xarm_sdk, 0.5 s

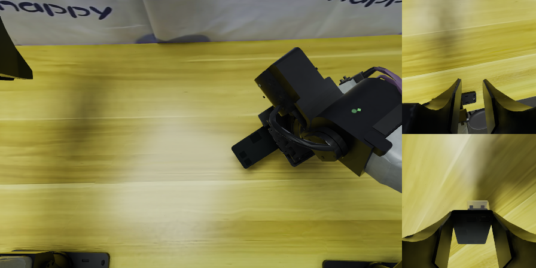R 267 -111 89, 32 -10 -94, -79 -58 -20, 50. L 304 280 264, 31 -22 -92, -5 -98 21, 28. Camera 138 16 605, 23 3 -97, 3 -100 -2
right.set_servo_cartesian([266.6, -110.8, 89.4, -167.9, -15.3, -57.3])
right.set_gripper_position(488)
left.set_servo_cartesian([303.9, 279.5, 263.7, 167.0, -18.4, 1.4])
left.set_gripper_position(276)

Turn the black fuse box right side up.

right.set_servo_cartesian([279.0, -95.3, 112.4, -152.1, -29.1, -58.4])
right.set_gripper_position(77)
left.set_servo_cartesian([317.5, 203.7, 223.4, 151.5, -5.7, 1.0])
left.set_gripper_position(269)
